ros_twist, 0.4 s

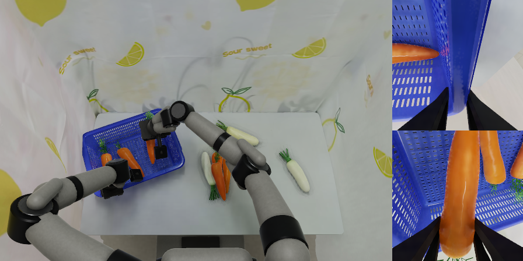R 471 200 125, 11 33 -94, -30 91 29, 37. L 257 337 98, -21 28 -94, -92 -39 9, 21. Camera 35 24 1194, 39 0 -92, 1 -100 0

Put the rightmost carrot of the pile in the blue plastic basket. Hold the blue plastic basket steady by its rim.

right_twist: {linear: {x: -0.014, y: 0.045, z: -0.130}, angular: {x: 0.00, y: 0.00, z: 0.00}}
right_gripper: {position: 0.021}
left_twist: {linear: {x: 0.000, y: 0.000, z: 0.000}, angular: {x: 0.00, y: 0.00, z: 0.00}}
left_gripper: {position: 0.011}
